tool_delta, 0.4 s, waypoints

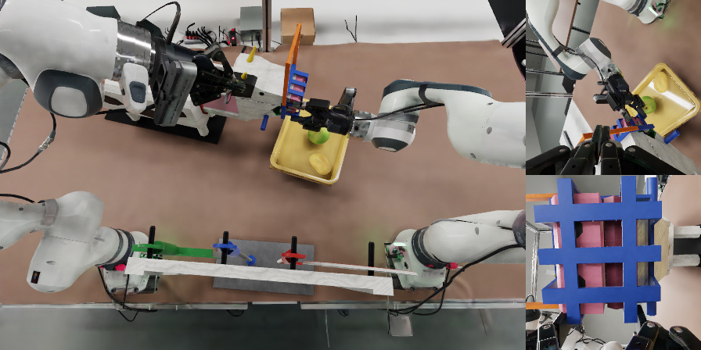R 82 700 471, -97 -1 25, 0 100 0, 64. L -61 442 363, 76 61 20, -53 77 -36, 0. Camera 1040, -2 94 35, 100 2 0

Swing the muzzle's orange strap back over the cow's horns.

R498505511500499500460 L443427497486480456499
